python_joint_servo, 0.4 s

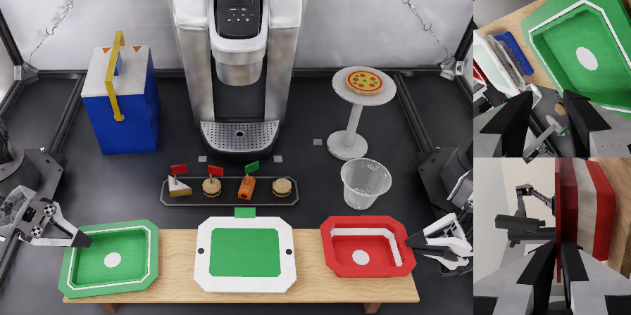R joints 90 17 67 -92 90 -95, -185 -261 130, -3 100 0, 0 0 -100, 3. L joints -68 -21 59 72 46 3, -186 229 158, -10 -79 -61, 46 51 -73, 24. Camera -497 0 668, 68 1 -74, 0 -100 -1
right.servo_j([1.564, 0.296, 1.174, -1.601, 1.577, -1.662])
right.gripper.move(0.003)
left.servo_j([-1.180, -0.359, 1.029, 1.255, 0.808, 0.045])
left.gripper.move(0.024)

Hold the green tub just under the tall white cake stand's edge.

right.gripper.move(0.000)
left.servo_j([-1.708, 0.121, 1.042, 1.288, 1.402, -1.085])
